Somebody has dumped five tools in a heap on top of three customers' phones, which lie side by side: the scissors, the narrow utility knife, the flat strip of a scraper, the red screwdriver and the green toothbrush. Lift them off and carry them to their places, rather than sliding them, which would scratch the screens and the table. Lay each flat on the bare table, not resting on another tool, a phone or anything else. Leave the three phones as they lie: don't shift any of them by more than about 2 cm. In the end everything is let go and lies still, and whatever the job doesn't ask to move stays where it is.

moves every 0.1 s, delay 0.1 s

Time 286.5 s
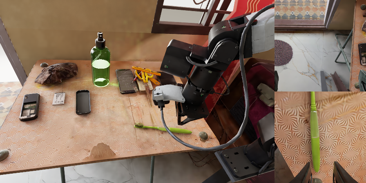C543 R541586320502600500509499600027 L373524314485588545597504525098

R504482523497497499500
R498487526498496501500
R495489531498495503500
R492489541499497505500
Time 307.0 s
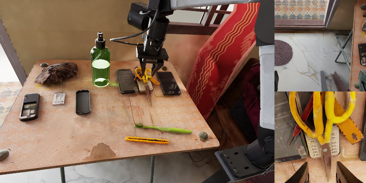C543 R519583366499600497600501504034 L373524314485588545597504525098

R505500504
R505500504
R505500504
R505500504
R505500504
R505500504
R505500504
R504500503
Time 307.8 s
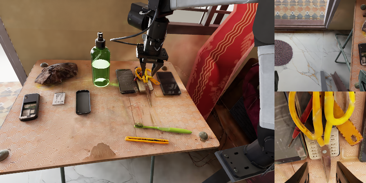C543 R519583367499600496600501504034 L373524314485588545597504525098

R503500501
hold
hold
hold
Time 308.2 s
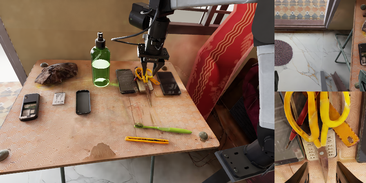C543 R520584367500600496600500503034 L373524314485588545597504525098

R499510499
R499517499500499500500
R499523499
R499520498
R498518499
R497515500
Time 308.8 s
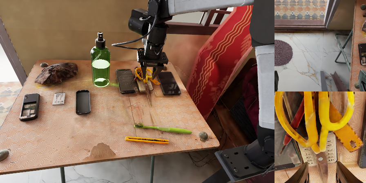C543 R521588367501600495600499504034 L373524314485588545597504525098

R498516500
R499514499
R499514499
R499514499
